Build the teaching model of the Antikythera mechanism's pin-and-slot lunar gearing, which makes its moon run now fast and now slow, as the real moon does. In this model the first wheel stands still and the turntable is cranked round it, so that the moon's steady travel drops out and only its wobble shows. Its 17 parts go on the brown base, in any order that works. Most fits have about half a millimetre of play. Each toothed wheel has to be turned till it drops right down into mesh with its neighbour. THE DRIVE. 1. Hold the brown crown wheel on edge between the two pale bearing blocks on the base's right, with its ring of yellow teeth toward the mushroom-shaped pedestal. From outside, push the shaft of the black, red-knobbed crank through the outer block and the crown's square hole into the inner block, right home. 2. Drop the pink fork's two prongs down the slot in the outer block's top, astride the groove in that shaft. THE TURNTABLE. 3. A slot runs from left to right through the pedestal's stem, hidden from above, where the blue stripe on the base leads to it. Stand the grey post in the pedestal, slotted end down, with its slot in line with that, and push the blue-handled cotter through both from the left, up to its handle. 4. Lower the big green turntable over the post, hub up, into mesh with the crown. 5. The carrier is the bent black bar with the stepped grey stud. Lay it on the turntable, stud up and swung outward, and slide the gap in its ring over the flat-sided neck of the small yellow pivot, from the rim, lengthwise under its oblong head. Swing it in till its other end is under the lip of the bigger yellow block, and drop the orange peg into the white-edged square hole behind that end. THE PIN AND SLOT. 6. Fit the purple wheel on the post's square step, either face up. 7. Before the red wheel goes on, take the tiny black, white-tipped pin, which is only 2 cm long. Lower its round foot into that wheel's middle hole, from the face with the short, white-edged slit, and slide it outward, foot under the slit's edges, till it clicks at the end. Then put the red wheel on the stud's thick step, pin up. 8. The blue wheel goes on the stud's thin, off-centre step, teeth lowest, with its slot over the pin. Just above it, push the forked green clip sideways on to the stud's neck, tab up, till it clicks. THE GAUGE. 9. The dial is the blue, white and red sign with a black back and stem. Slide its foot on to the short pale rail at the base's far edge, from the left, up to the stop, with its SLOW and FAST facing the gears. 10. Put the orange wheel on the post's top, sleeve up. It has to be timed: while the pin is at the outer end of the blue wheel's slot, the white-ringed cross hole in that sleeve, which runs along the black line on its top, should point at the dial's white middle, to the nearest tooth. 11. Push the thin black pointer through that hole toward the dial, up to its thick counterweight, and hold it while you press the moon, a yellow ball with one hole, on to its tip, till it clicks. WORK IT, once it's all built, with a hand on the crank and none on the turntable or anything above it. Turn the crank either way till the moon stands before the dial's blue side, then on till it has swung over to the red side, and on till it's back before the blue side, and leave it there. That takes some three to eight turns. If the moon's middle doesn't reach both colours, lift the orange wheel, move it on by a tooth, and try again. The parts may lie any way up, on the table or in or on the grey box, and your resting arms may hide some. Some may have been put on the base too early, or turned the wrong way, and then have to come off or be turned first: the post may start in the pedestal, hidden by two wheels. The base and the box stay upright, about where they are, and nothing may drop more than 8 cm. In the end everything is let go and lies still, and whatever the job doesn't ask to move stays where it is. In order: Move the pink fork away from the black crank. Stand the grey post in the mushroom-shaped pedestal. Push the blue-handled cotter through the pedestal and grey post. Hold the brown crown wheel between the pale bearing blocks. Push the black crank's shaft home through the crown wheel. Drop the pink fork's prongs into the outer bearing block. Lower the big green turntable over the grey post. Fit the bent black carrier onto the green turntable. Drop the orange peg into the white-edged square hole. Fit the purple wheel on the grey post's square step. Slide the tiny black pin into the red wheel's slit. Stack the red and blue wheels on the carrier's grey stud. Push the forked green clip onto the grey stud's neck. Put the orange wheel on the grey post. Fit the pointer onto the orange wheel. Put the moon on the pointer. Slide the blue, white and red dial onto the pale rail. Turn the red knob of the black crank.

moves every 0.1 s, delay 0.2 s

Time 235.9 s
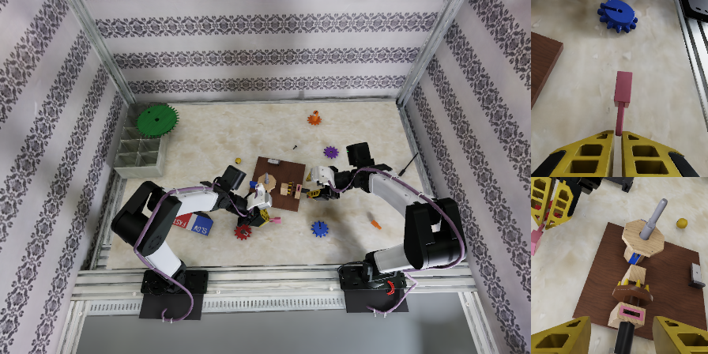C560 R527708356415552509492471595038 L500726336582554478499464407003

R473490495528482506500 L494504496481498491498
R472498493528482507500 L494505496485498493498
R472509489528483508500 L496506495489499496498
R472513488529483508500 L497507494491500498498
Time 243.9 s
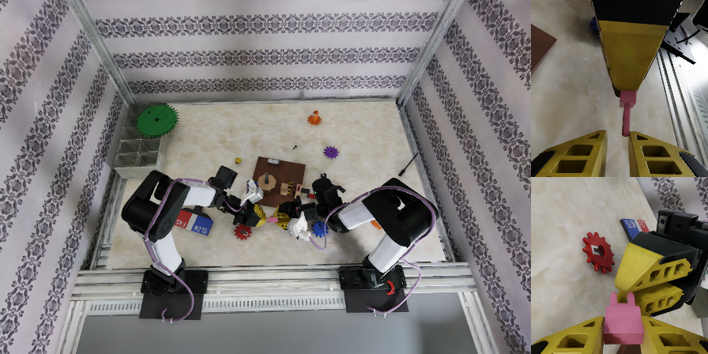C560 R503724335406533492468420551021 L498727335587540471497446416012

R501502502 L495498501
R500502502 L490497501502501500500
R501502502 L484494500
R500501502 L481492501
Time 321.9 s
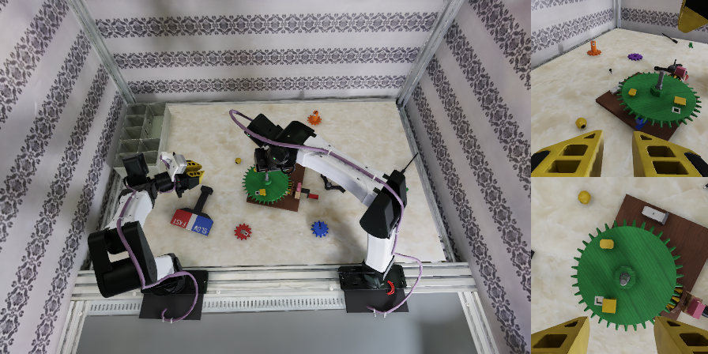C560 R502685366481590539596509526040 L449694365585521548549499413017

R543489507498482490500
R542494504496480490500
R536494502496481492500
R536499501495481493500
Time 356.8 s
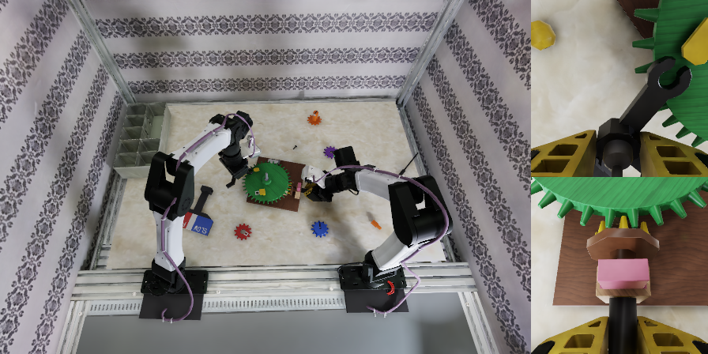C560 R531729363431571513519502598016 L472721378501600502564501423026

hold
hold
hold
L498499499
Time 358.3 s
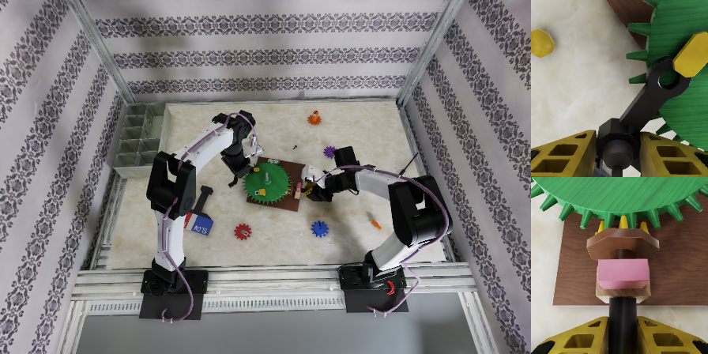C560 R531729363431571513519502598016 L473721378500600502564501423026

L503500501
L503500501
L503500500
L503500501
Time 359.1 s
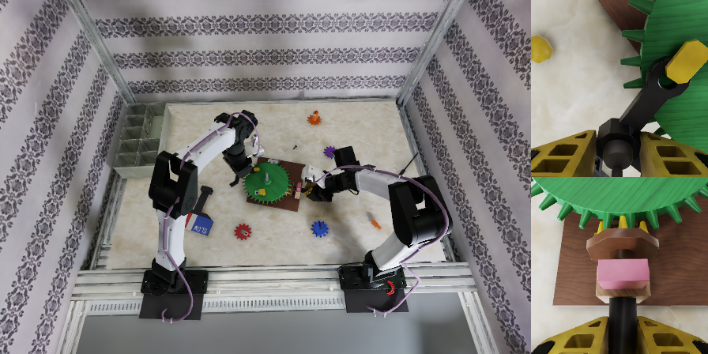C560 R531729363431571513519502598016 L475721379500600502563502422026

L508500501
L504500500
hold
hold
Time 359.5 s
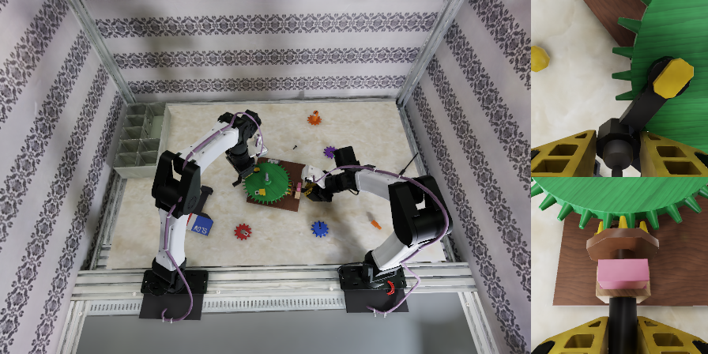C560 R531729363431571513519502598016 L477721379500600502563502422026

hold
L500499500500498501490
L501499499500497501490
L501499497500493501490
L501499496500490501490
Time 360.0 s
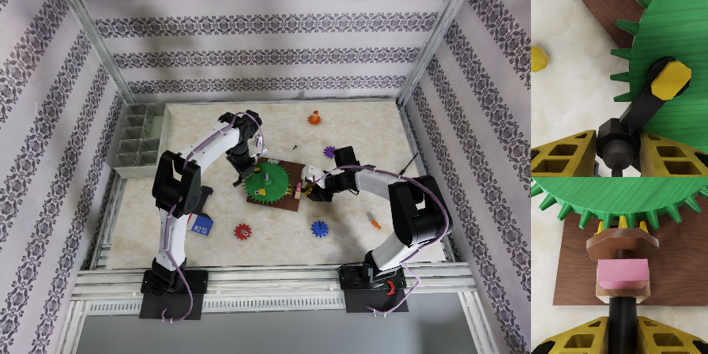C560 R531729363431571513519502598016 L477721379500600502564502423026

L501499494500486501490
L502499493500483501490
L503499492500481500490
L503499493501480500490
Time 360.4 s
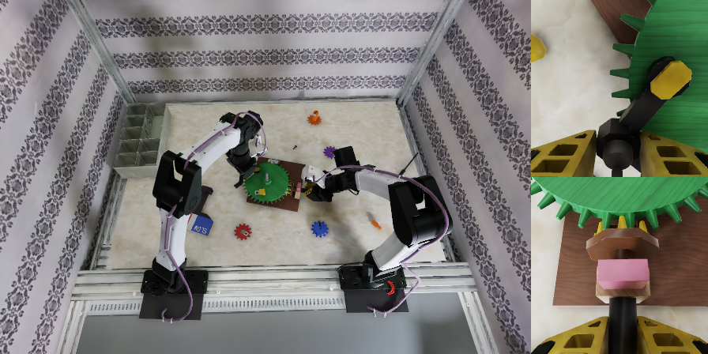C560 R531729363431571513519502598016 L477721377499600501572501431026

L504499493502479500490
L505499493502478499490
L505500493503478499490
L505500493503478499490
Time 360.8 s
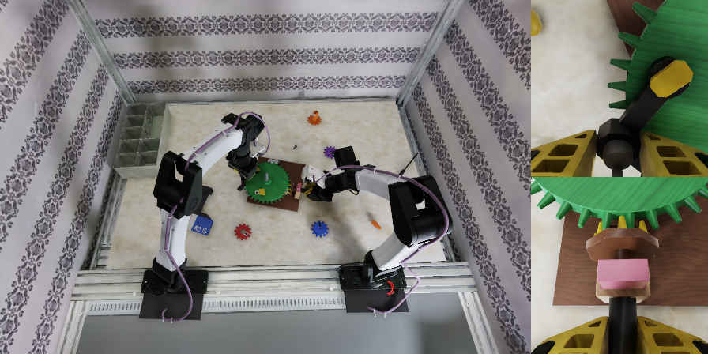C560 R531729363431571513519502598016 L478721375498600499584501446026

L505500493503478499490
L505500493503478499490
L505500494503478499490
L505500494503478499490
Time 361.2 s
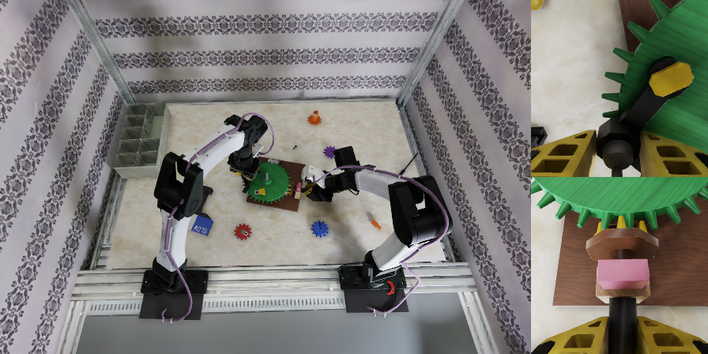C560 R531729363431571513519502598016 L479721373497600498593502465026

L505500495503482499490
L504500496503485499490
L503500496504487499490
L503500496503488499490
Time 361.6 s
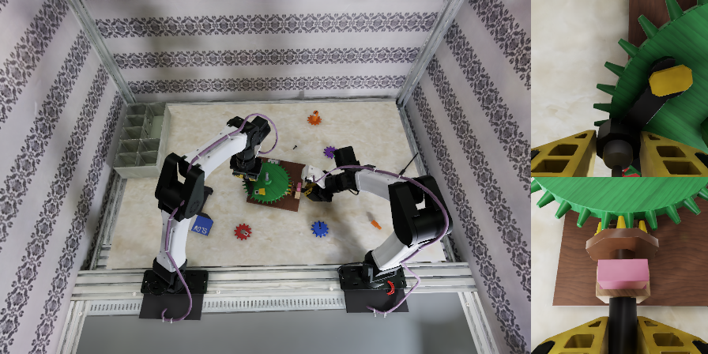C560 R531729363431571513519502598016 L481721371497600498598502482026

L501500498503491499490
L500500499503495499490
L500500499503498499490
L499500499503499499490
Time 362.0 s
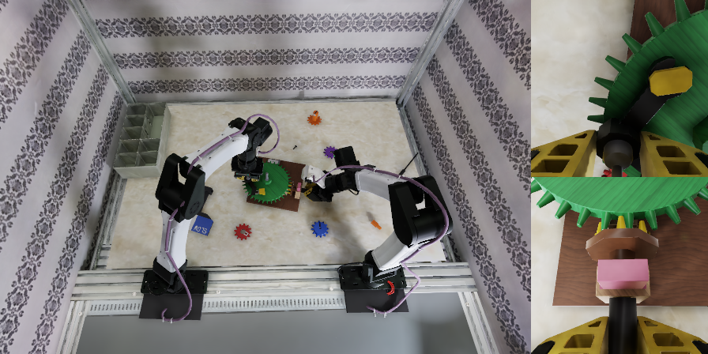C560 R531729363430571513519502598016 L482721370497600499600502492026

L499500499503499499490
hold
hold
hold
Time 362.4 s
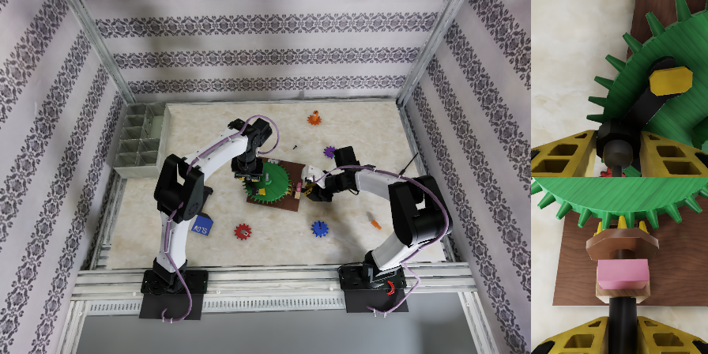C560 R531729363430571513519502598016 L482721370498600500600502493026

hold
hold
hold
hold
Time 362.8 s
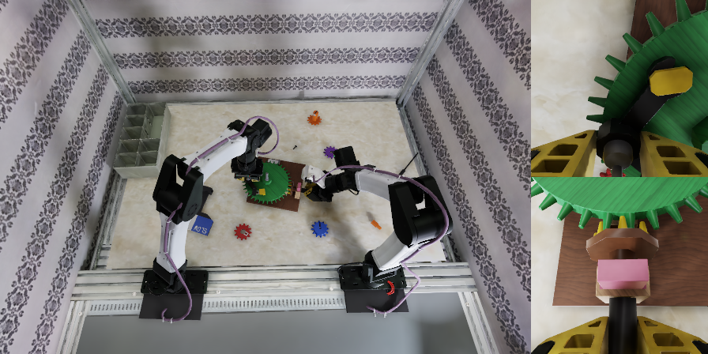C560 R531729363430571513519502598016 L482721370498600501600502493026

L500500500501499500490
L501501500501498499490
L501501500501496499490
L502501499500494500490
L503501499500492500490
L504501498500490500490
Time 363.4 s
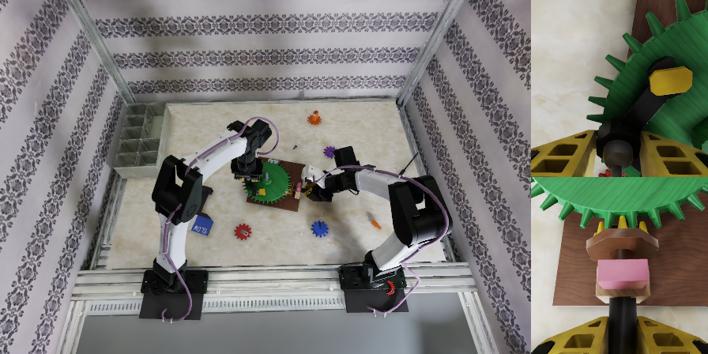C560 R531729363430571513519502598016 L482721370499600502600501495026

L505501499500489500490
L506501500500489499490
L507501500500489499490
L507501500500489499490
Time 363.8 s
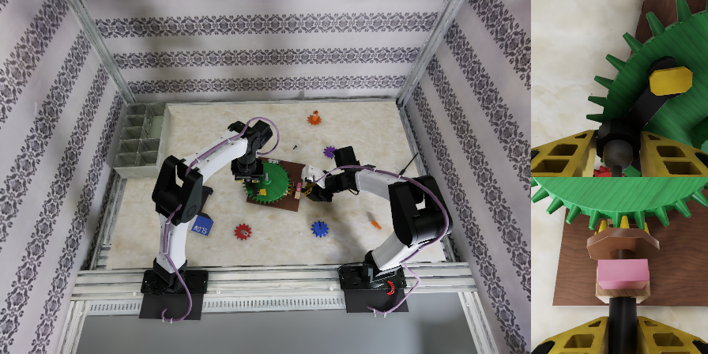C560 R531729363430571513519502598016 L482721369498600501600502504026

L507501501500490499490
L507501501500490499490
L506501501500492499490
L506501502500493499490
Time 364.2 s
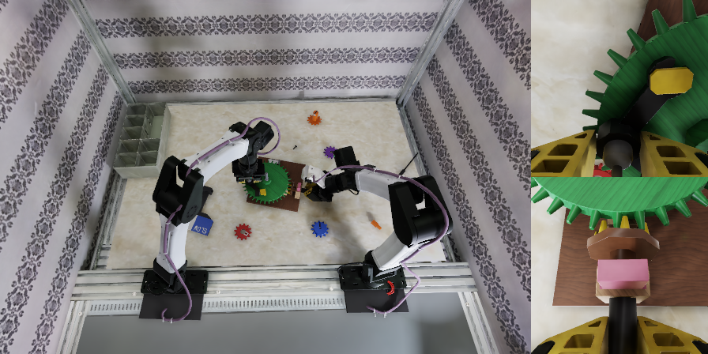C560 R531729363430571513519502598016 L483721368498600501599502512026

L506501502500495499490
L505501503500496499490
L505501503
L505501503
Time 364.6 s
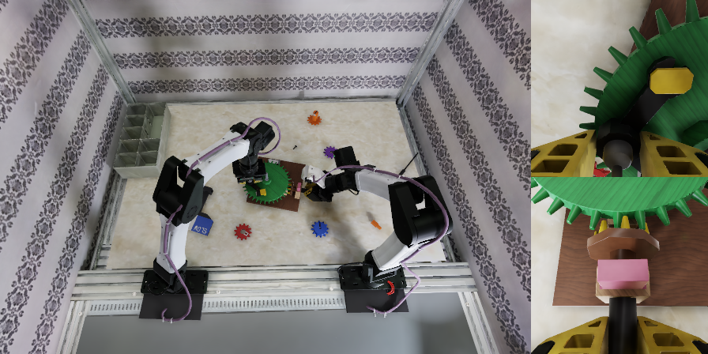C560 R531729363430571513519502598016 L483721368498600502599502516026

L504501503
L504501503
L504501503
L503501503
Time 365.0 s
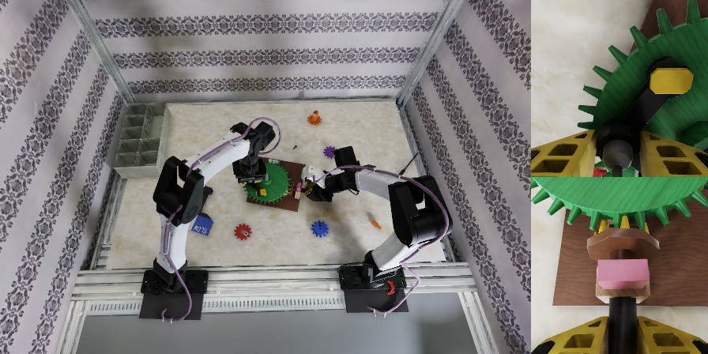C560 R531729363430571513519502598016 L484721368498600502598502518026

L502501501
hold
hold
hold
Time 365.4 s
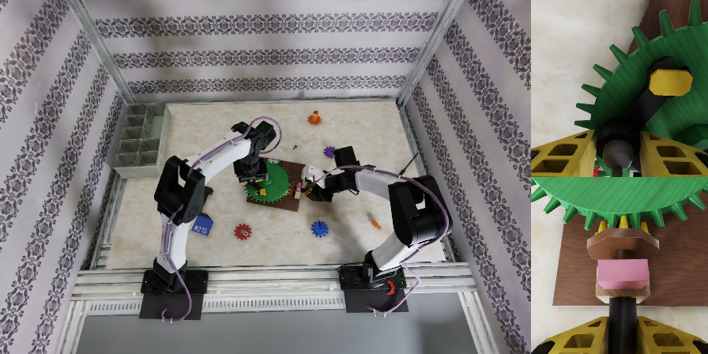C560 R531729363430571513519502598016 L484721368498600502598502518026

hold
L500501500500499499490
L500501500500496498490
L501501499500495498490
L502501499500494499490
L501501498499494499490
L501501498499495500490
L501501499500496500490
L501501500500497499490
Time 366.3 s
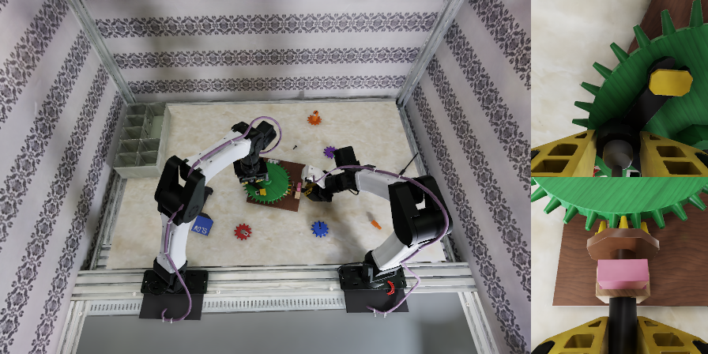C560 R531729363430571513519502598016 L485721368498600501598501522026

hold
hold
R500500500500500500514 L501501500500499500514
R500500500500500500510 L500501499500500500510
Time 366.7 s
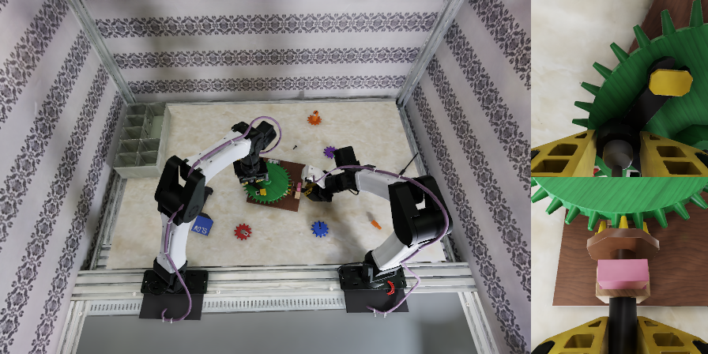C560 R531729363430570512519502598017 L485721368498600501597501524027

R507496496499499499506 L500500499500501500507
R518499491497499495500
R526497491496501493500 L497490496499502501500
R530496492495503493500 L495481493498502502500
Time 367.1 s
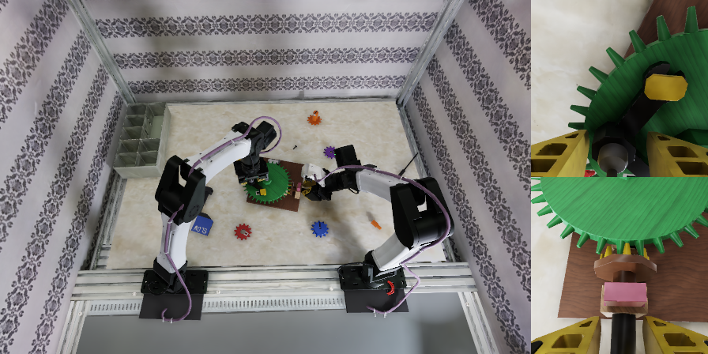C560 R529724363425565513516499599025 L485721369499600502597500525036

R524503491494503493500 L496478494
R517511489492502492500 L496478494
R512517488491501492500 L496482494499502501500
R511518490492502492500 L497485495
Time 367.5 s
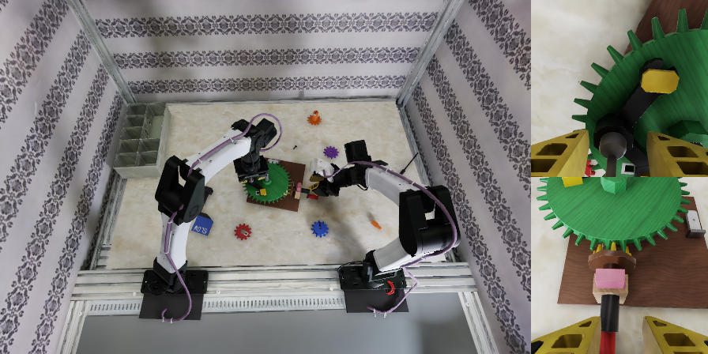C560 R534719364425564515517497599025 L485717369499600502597500525036

R511517491492502492500 L497484495
R511517491492502492500 L497482495
R511517493493502492500 L497486495
R510515496495503493500 L496490494
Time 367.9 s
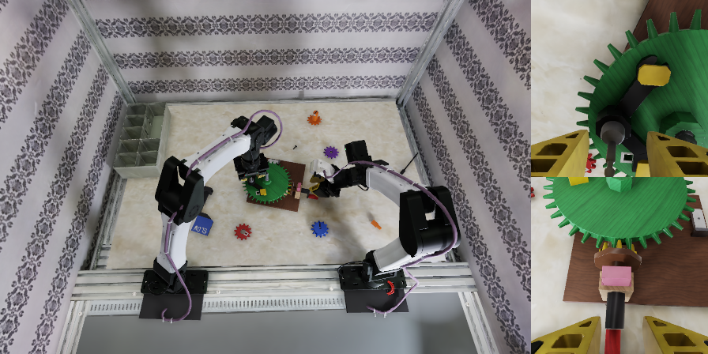C560 R534719362425565513516499599025 L486714370500600503597499525036

R508513499497503494500 L494494492497502502500
R505510500498502496500 L494494492498502502500
R503508500498501497500 L494494492498502502500
R502505499 L494494492498502502500
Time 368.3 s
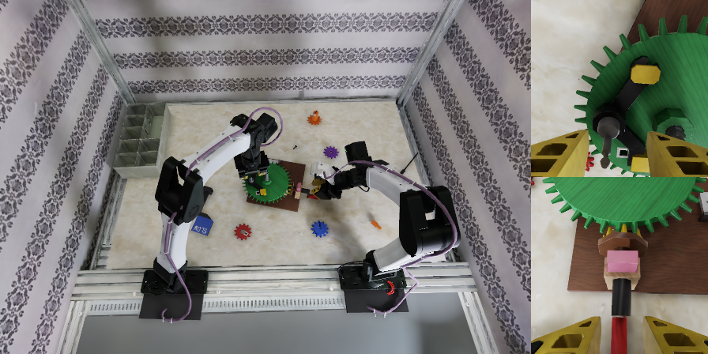C560 R536721362429569513518500598025 L486714370500600503597499525036

R501502499 L495494493
L496495495
L498495497
L499495499
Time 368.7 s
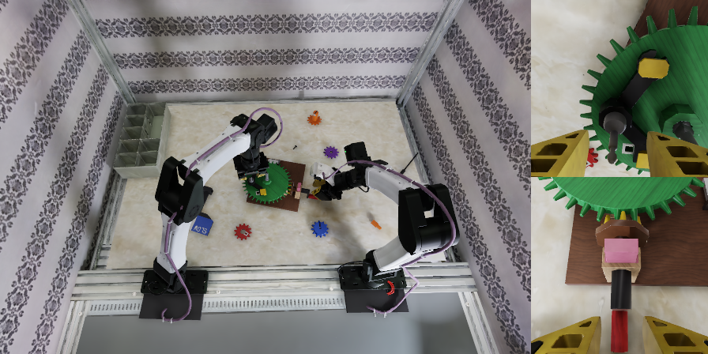C560 R537723362430571512518501598025 L485714368498600500597502524036

L500495500
L500495501
L500495501
L501495501
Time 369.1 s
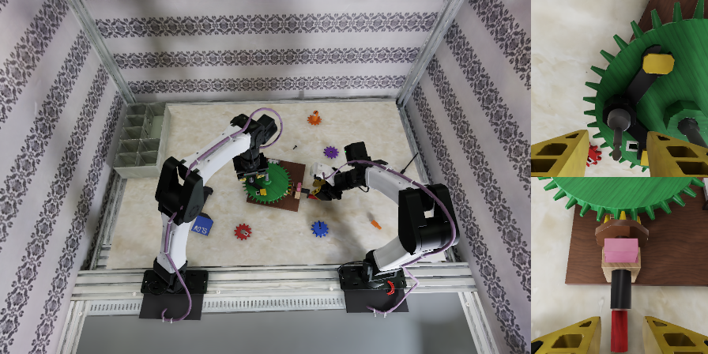C560 R537723362430571512518501598025 L485713368498600500597502523036

L501496501
L501498501
hold
hold
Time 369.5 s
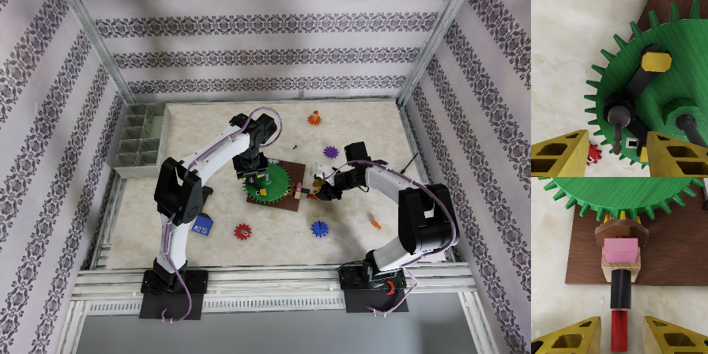C560 R537723362430571512518501598025 L485712368499600501597501523036

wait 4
R506503498495504496500 L500492500499505495500
R513507496491508491500 L499483500498511489500
R520509495487511486500 L497471502500515484500
R525508497485513483500 L494462504501517481500
R528505497484514481500 L491459505504518481500
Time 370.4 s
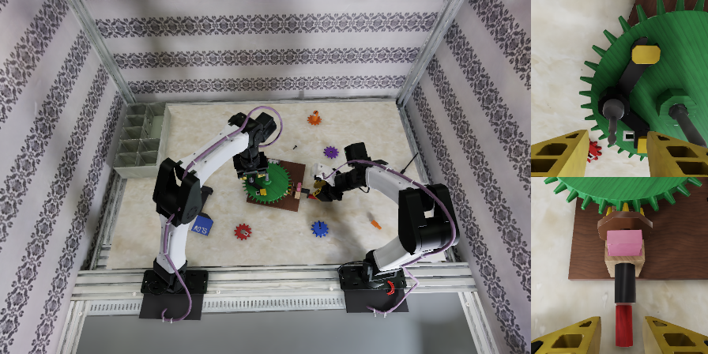C560 R539725360434574510522506597025 L486709367506600500599494515036

R530506494483514479500 L493460503505519481500
R532508489482514478500 L494464502507520481500
R534509486481514477500 L496466503508521481500
R535508484481514477500 L497471505510521481500
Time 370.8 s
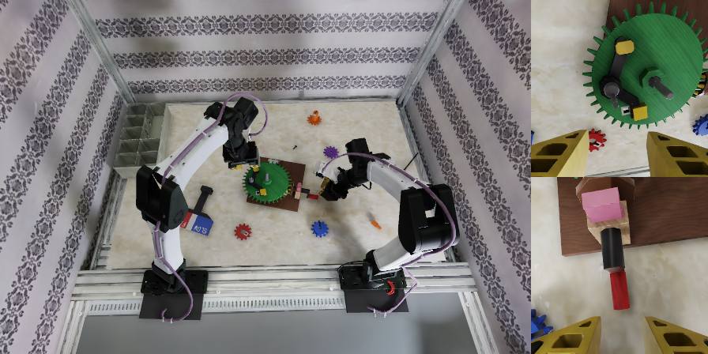C560 R546725360448585507534513593025 L483695368524597504597476498036

R536507484482514476500 L498476506512521482500
R538506482482513476500 L499484508514520482500
R539506481482513475500 L499492509515520483500
R540506481483512474500 L500500513518519483500
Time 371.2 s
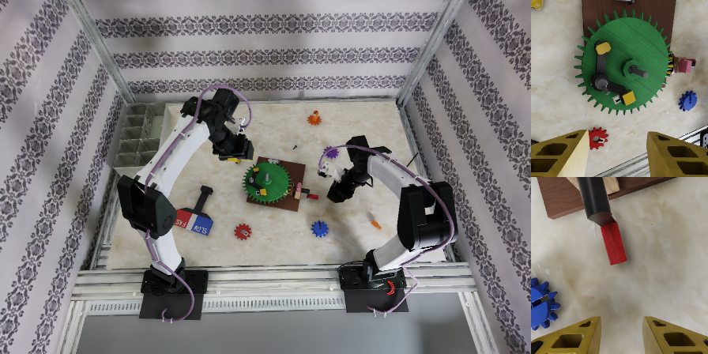C560 R555726357468595498549518586025 L480685368542590508589461475036

R540506480483511473500 L502504518521519482500
R541505479484510473500 L502509519523519482500
R542504479484510472500 L502511521525519482500
R543504479485509472500 L501517520527518483500
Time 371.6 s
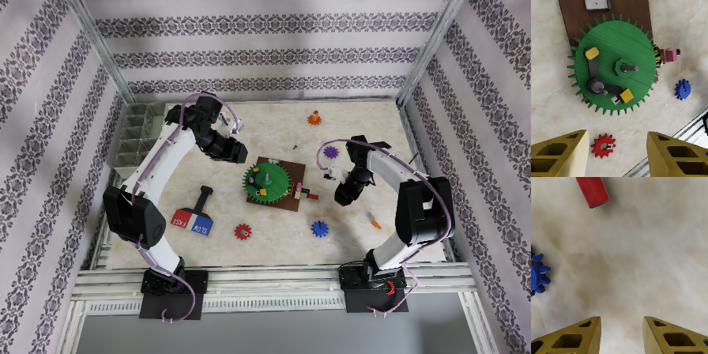C560 R565728353487598488560517578025 L477687368555583512578455456036

R543504479485508471500 L501521518529518484500
R544502479485507471500 L499526513530517485500
R544500480486506470500 L498527510532517485500
R541497482487505472500 L496527505533516485500
